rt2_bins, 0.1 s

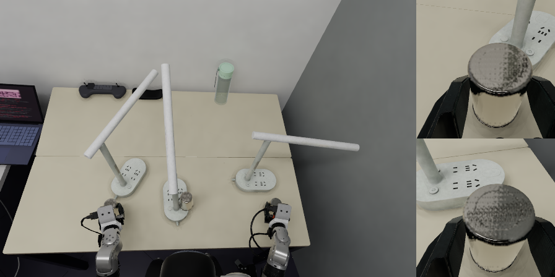R 269 -349 83, 88 -18 -44, -21 -98 -2, 50. L 287 256 94, 87 20 -46, 22 -98 -1, 49. Camera 4 0 1023, 52 -10 -85, -7 -99 8

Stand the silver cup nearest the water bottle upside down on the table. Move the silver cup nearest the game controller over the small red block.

0 125 126 126 128 128 128 139 124 133 126 128 128 123 141
